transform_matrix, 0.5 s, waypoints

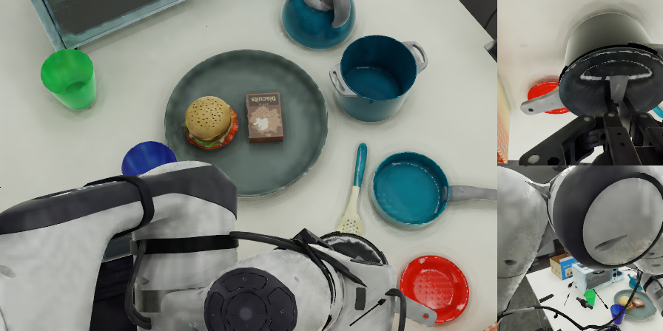R 686 -196 115, 47 5 -88, -9 100 1, 11. Camera 485 -282 918, 20 32 -93, 85 -53 0
matrix: -0.880 -0.090 0.467 0.686 -0.076 0.996 0.048 -0.196 -0.469 0.006 -0.883 0.115; gripper: 0.011

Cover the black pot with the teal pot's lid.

matrix: -0.880 -0.093 0.465 0.684 -0.081 0.996 0.046 -0.195 -0.467 0.003 -0.884 0.117; gripper: 0.000
